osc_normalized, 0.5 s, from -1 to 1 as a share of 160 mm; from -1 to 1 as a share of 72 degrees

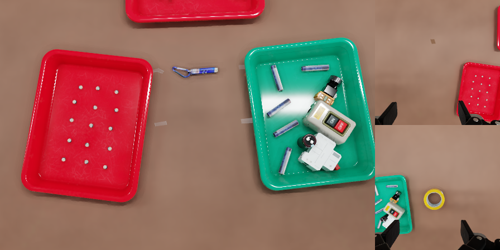R 543 -562 437, 2 1 -100, -1 -100 -1, 89. L 564 502 477, 7 0 -100, 1 -100 0, 89. Camera 307 -18 865, 14 2 -99, -2 -100 -2

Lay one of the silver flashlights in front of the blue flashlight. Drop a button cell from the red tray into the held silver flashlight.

[-0.065, 0.282, -0.269, 0.001, 0.000, -0.071, 0.31, -0.142, -0.237, -0.306, 0.000, 0.000, 0.000, 0.37]
